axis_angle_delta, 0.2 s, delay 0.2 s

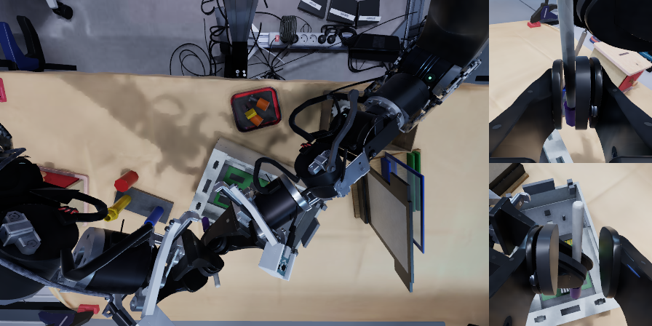R 389 -52 292, 56 67 -48, 77 -64 0, 27. L 385 -55 247, 61 -79 6, -75 -56 37, 7. Camera 148 1 553, 32 -1 -95, -1 100 -2

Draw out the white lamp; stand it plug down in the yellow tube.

right position: 0.6 0.8 -0.2; rotation: 0.21 -0.95 0.25 0.5; gripper: 0.1
left gripper: 0.1
